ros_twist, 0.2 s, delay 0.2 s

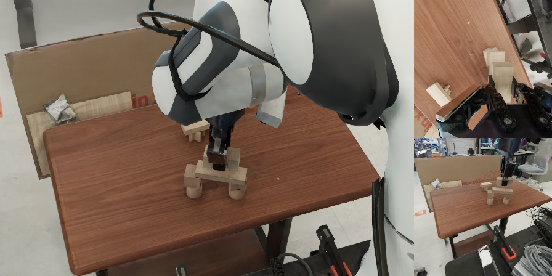R 490 40 112, -3 0 -100, -91 42 3, 30. Camera -173 254 944, 64 -18 -75, -26 -96 1

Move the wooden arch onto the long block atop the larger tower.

twist: {linear: {x: -0.004, y: 0.000, z: -0.003}, angular: {x: 0.01, y: 0.01, z: -0.01}}
gripper: {position: 0.000}
